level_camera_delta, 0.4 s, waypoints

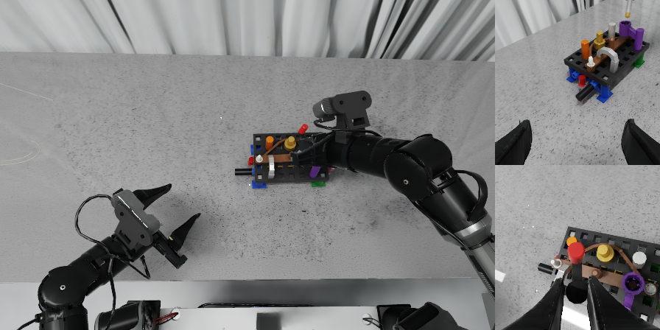R 118 539 259, -45 74 51, 89 29 36, 15. L -124 575 152, 62 37 69, 71 11 -69, 70. Camera 740, 0 93 37, 100 0 0

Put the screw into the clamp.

R525509522509501476485 L503504502495501495501
